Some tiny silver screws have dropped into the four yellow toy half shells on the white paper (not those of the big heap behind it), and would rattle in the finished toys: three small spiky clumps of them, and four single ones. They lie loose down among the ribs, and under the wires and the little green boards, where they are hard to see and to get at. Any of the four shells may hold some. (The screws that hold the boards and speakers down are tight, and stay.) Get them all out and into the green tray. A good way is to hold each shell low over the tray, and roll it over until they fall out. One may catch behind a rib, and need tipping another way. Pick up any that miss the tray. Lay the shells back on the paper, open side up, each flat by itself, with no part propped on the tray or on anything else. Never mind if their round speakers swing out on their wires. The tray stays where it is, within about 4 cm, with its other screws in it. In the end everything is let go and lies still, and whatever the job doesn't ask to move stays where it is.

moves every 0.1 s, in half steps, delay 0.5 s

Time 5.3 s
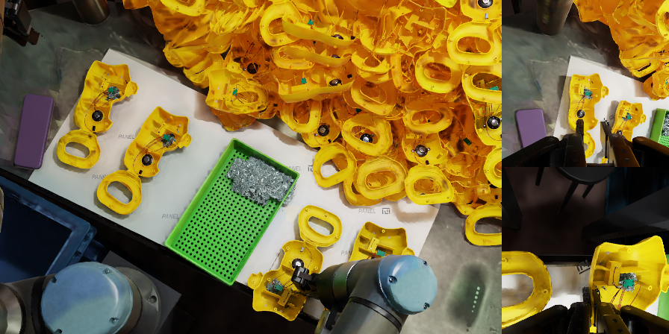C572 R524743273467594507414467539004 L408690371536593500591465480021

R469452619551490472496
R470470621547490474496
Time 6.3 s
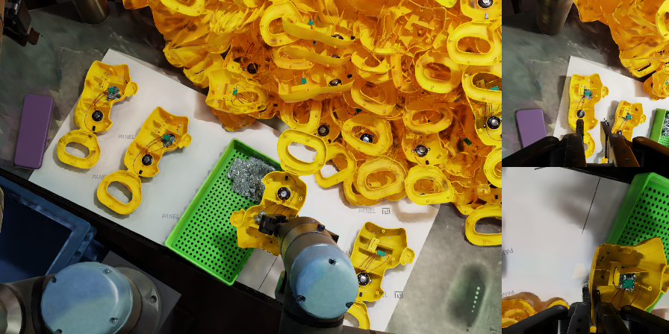C572 R518721302498590545404486524004 L408690371536593500591465480021

R487482501478518467496
R486484499478516467496
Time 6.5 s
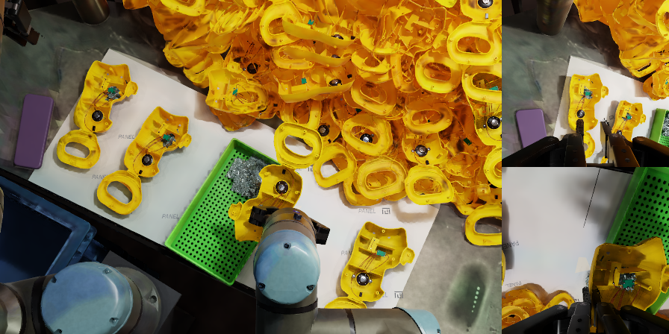C572 R517719303511591541405498530004 L408690371536593500591465480021

R485484502474516469496
R485482502474516469496
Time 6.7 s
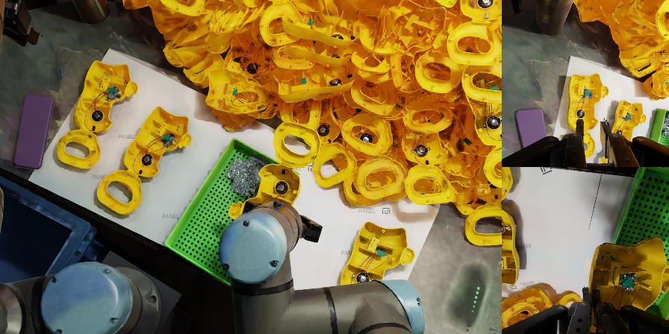C572 R516718302522592533407510535004 L408690371536593500591465480021

R483482506470516466496
R480482505469516465496
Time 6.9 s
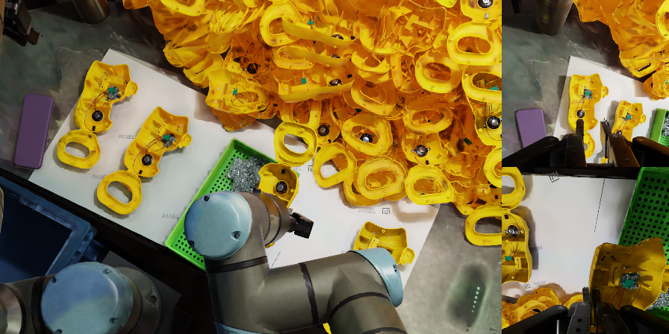C572 R515716302534591524411523539004 L408690371536593500591465480021

R478484511466516462496
R477484512463516462496
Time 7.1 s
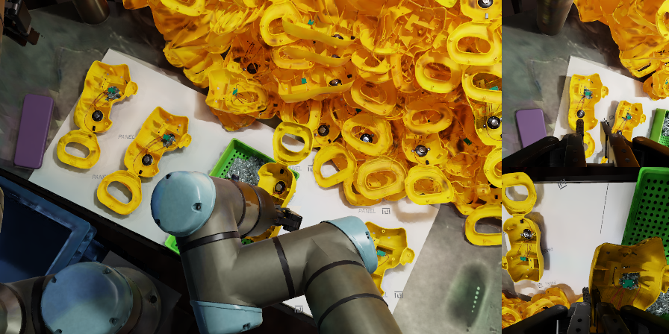C572 R514715302544588515416535542004 L408690371536593500591465480021

R474486518458516458496
R472488519456516454496
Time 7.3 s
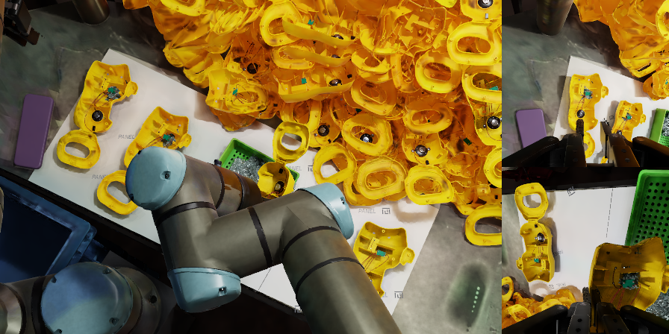C572 R513713302554584505422547542004 L408690371536593500591465480021

R469494526455514452496
R469496526455512452496
